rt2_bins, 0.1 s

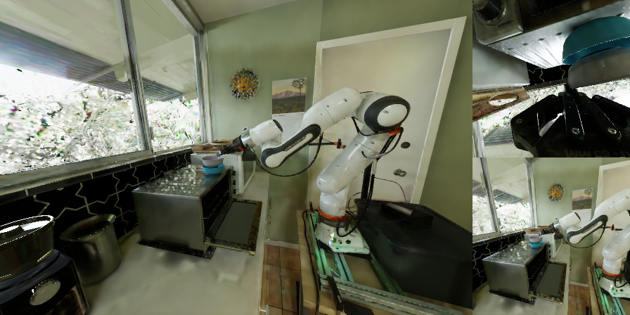R 571 100 346, 91 -3 -41, 13 97 21, 4. Camera 209 772 480, 35 -91 -20, -93 -35 -4

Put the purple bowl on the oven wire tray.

0 128 128 129 128 128 128 254
